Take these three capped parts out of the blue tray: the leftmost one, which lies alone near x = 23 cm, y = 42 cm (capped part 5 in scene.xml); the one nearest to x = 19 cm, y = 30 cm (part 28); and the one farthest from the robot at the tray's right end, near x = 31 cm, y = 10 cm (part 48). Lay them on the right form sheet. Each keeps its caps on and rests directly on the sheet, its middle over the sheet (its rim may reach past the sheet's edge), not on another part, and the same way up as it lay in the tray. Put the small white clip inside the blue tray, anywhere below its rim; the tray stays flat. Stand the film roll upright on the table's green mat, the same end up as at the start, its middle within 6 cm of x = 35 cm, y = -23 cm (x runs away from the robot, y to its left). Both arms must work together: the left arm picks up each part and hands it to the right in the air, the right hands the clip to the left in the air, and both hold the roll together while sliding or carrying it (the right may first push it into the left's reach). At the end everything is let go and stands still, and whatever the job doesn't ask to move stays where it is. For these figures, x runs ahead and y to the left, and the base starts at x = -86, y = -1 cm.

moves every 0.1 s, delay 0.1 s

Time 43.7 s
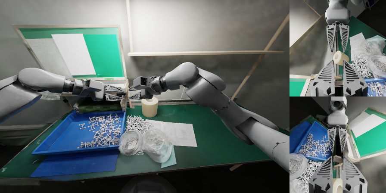C532 R472566361427549549500429571043e591577301 L462571364571547553503572431037e378550240 E500533

R502500497 L499498499
R503500497 L499498498
R502500498 L500498498
R501501499
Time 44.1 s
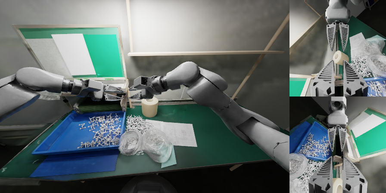C532 R473565361427549549500429571043e592576301 L461570364571547553503572431037e378549239 E500533

R501502499
R501502498
R501502498
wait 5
R499502502499500501500e499502499
R498509508496501501500e496502501
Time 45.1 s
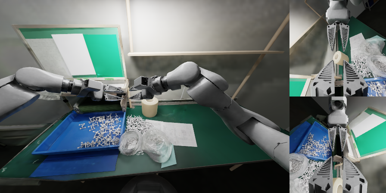C532 R473566361427549548500430571043e592577301 L461570364571547552503573431037e378549239 E500533

R496518517493503501500e492502503
R493527524489505501500e487501506
R492535529486506501500e483501508
R491542532484507501500e480501508
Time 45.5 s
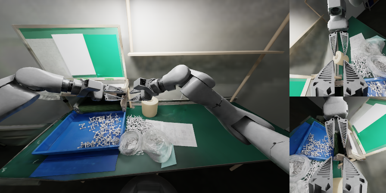C532 R472575367429555545504440580043e589577301 L461570364571547552503573431037e378549239 E500533

R491550531483507500500e479501508
R491557529482508499500e477500509
R492561526481509499500e475499509
R494563522481510498500e474498509
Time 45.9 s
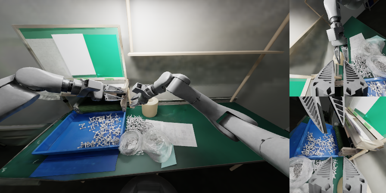C532 R468598378434566536512462592043e581578304 L461570364571547552503573431037e378549239 E500533

R497565517482510497500e474498508
R499563512483510496500e475497507
R502559508485509495500e476497506
R505552506487509495500e478496505
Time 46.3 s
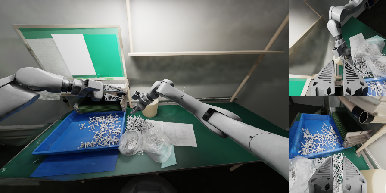C532 R468628384443579525525488596043e570578307 L461570363571547552503573431037e378549239 E500533

R506545503489508496500e482496504
R506536502491507496500e485496504
R505526502494505497500e487497503
R503514502497503498500e492498502
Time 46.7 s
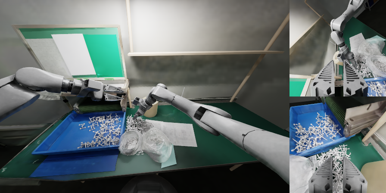C532 R471643384450584519534500594043e565577307 L461570363571547552503573431037e378549239 E500533

R501506501e496498501
hold
R500499502
R500499502
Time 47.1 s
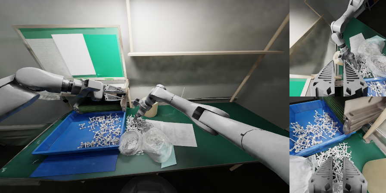C532 R471645384450585518535501594043e564577308 L461570363571547552503573431037e378549239 E500533

R500499502
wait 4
R501501501500497501500
R501501501500494502500
R503500503501493504500
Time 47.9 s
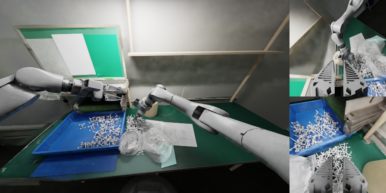C532 R471645383450585517532501595043e564576308 L461570363571547552503573431037e378549239 E500533

R504499504502493504500
R506501504501493503500
R506501504501493503500
R505499505501496502500
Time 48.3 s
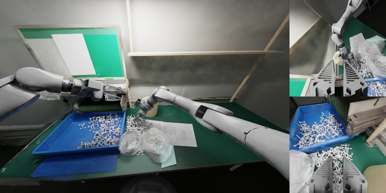C532 R471645384443581511521501598043e568575308 L461570363571547552503573431037e378549239 E500533

R504500503501495502500
R503500502501494503500
R505500504502493503500
R506501503502493503500
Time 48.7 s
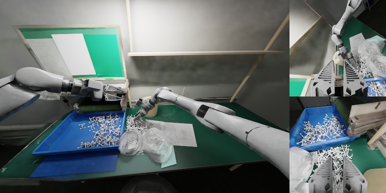C532 R472645384439579508515501599043e569575309 L461570363571547552503573431037e378549239 E500533

R505501503501495503500
R504501503501495502500
R504501502501494502500
R502500501501495502500
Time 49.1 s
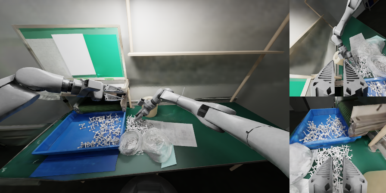C532 R473646385435576503506501600043e570574309 L461570363571547552503573431037e378549239 E500533

hold
hold
hold
hold
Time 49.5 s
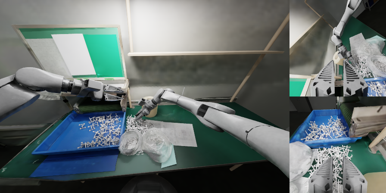C532 R474646385435576503505500600043e570574309 L461570363571547552503573431037e378549239 E500533

hold
hold
R499500500500500500496
R498501500
R498502500
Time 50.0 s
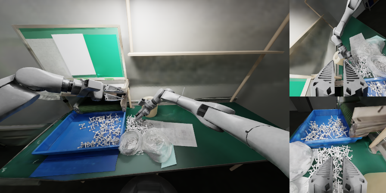C532 R473646385435576503504500600040e569574309 L461570363571547552503573431037e378549239 E500533

R498502501
R498502501500499499500
R497502501
R497500501
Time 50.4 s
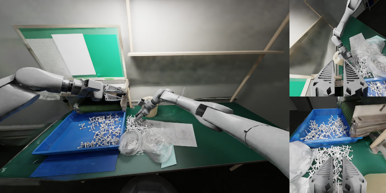C532 R473647385435576502504500600039e568574309 L461570363571547552503573431037e378549239 E500533

R497501500500499500495
R498502500500499500495
R497502500
R498502500
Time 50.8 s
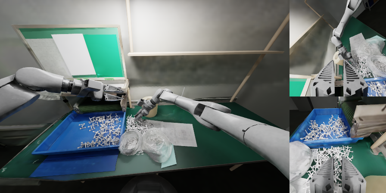C532 R472647385435576501502500600033e566573310 L461570363571547552503573431037e378549239 E500533

R498502501
R498502501
R497502500
R498502501500499500495
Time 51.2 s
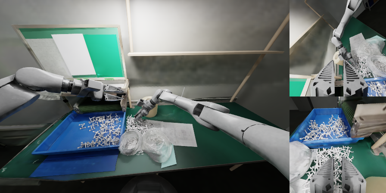C532 R471648385435576501502501600033e565573310 L461570363571547552503573431037e378549239 E500533

R498502501500499500495e497495503
R498501501
R497498503
R497500502500500500500
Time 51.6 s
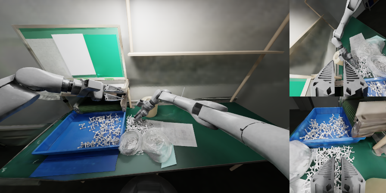C532 R470649385436577500501501600028e564572310 L461570363571547552503573431037e378549239 E500533

R496501501
R496500501
R497501500500499500500
R498502500
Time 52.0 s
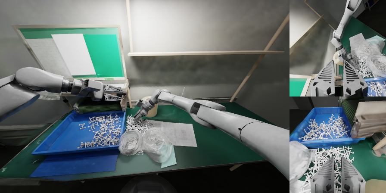C532 R469650385436577500501501600028e562572311 L461570363571547552503573431037e378549239 E500533

R498502500
R498502500
R498502500
R498502500
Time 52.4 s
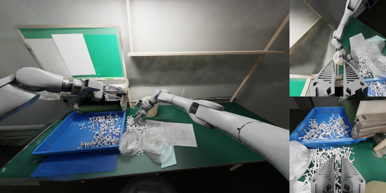C532 R468650385436577500500501600028e561572311 L461570363571547552503573431037e378549239 E500533

R498502500
R498503500
R499503500
R499503501
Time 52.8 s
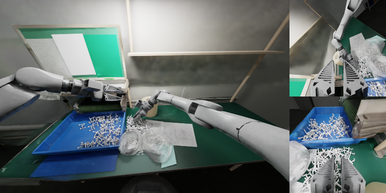C532 R468651385436577499500501600028e559572311 L461570363571547552503573431037e378549239 E500533

R499503501500499500500
R498503500
R498502500e500498501
R498503500e502499501
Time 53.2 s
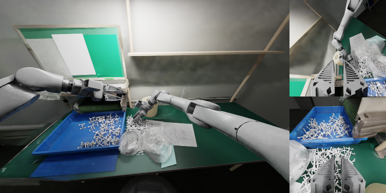C532 R467653385436577498498501600028e558572311 L461570363571547552503573431037e378549239 E500533

R499500503
R498500502
R497501501
R497502501
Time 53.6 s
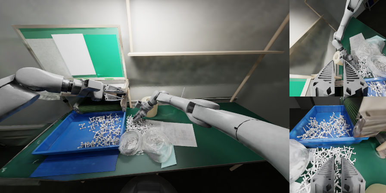C532 R467653385436577499498501600028e557571311 L461570363571547552503573431037e378549239 E500533

R498502500
R498502500
R498503500
R498503500
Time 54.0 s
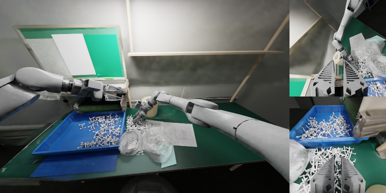C532 R467654385436577499498500600028e556571311 L461570363571547552503573431037e378549239 E500533

R498503500
R498504499
R498504499
R498504499
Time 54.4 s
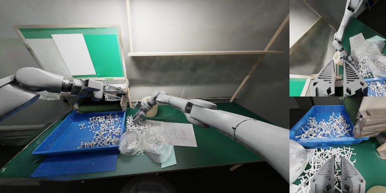C532 R466654386436577499499500600028e555571311 L461570363571547552503573431037e378549239 E500533

R498505499
R499505499
R499506498
R499506498
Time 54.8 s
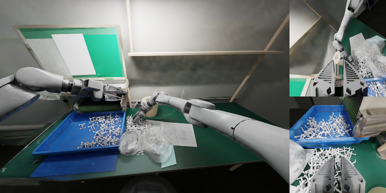C532 R465655386436577499499500600028e553571310 L461570363571547552503573431037e378549239 E500533

R499506498
R499505498
R500504498
R500503499
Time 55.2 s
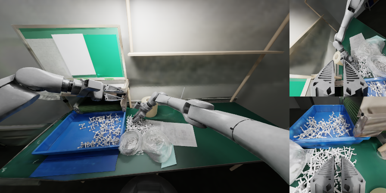C532 R465656386436577499499500600028e552571310 L461570363571547552503573431037e378549239 E500533

R500503499
R500502498e505502500
R500502498e505502500
hold
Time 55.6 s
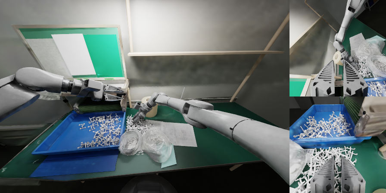C532 R465657385436577499499500600028e552571310 L461570363571547552503573431037e378549239 E500533

hold
hold
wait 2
R502496501
R504493501
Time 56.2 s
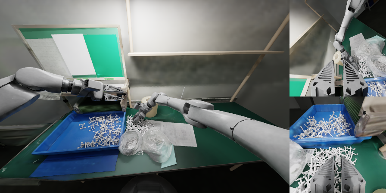C532 R465656385436577499499501600028e553571310 L461570363571547552503573431037e378549239 E500533

R505492501
R505491501
R504491501
R504490501
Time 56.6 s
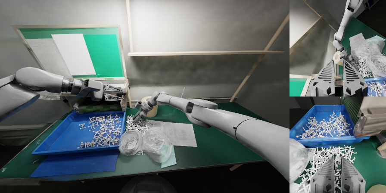C532 R467654385436577498498501600028e557571311 L461570363571547552503573431037e378549239 E500533

R502493502
R500495502
R498497502
R498497502
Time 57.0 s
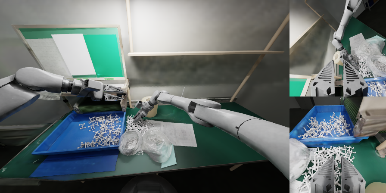C532 R468653385436577498498501600028e560571311 L461570363571547552503573431037e378549239 E500533

R498497501
R497496500
R498497501
hold
